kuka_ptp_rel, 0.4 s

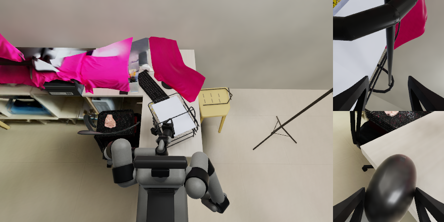R joints 41 45 -36 -123 -15 4 -5, 195 50 37, 53 69 -48, 80 -60 1, 61. L joints -19 29 -87 -135 116 -82 7, 355 -50 303, 92 -22 -33, 37 17 91, 49. Camera -143 -11 1314, 50 -1 -87, 1 -100 1

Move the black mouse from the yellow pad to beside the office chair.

R: PTP_REL {A1 -6.74, A2 -7.18, A3 -4.38, A4 5.20, A5 -2.17, A6 3.19, A7 -5.31}
R: GRIP(21.0)
L: GRIP(50.0)
